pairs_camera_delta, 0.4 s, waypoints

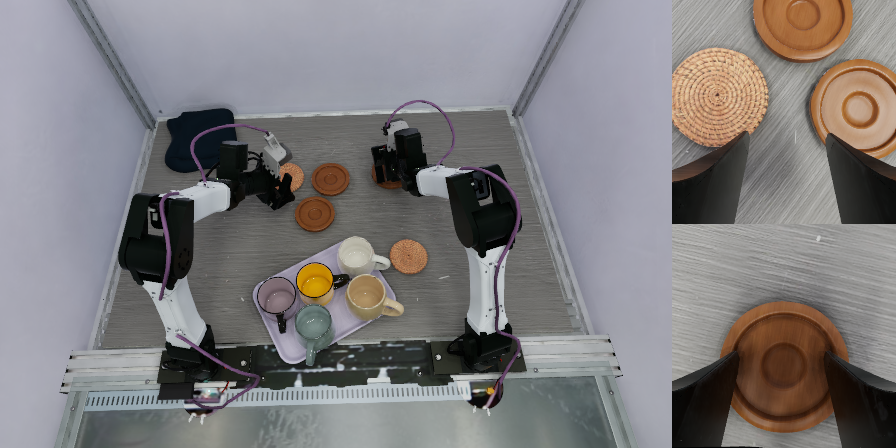R 152 -162 1149, -22 -38 90, 96 -26 12, 69. L -136 -92 1075, 66 -17 73, 64 64 -43, 63. Camera 954, -2 -49 -87

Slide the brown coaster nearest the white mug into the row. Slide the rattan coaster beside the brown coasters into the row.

R: position x=-24 y=+5 z=-6 rotation rx=-4.0 ry=+0.2 rz=-2.8 grip=+1 | L: position x=+65 y=+37 z=-37 rotation rx=-0.3 ry=-12.1 rz=-15.3 grip=-18
